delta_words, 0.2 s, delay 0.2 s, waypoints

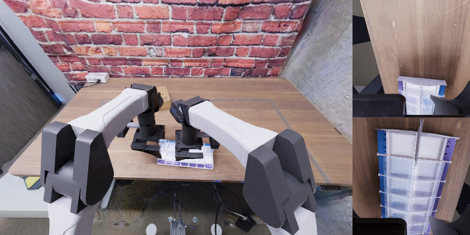R -4 511 291, -1 100 1, 0 1 -100, 73. L -66 488 290, -2 99 -16, 9 16 98, 74. Camera 544, -1 73 69, 100 2 0

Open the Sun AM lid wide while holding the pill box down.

R right 12 down 26 near 12 tipnear 4 tipright 4 open 1 L left 2 up 12 near 20 tipnear 2
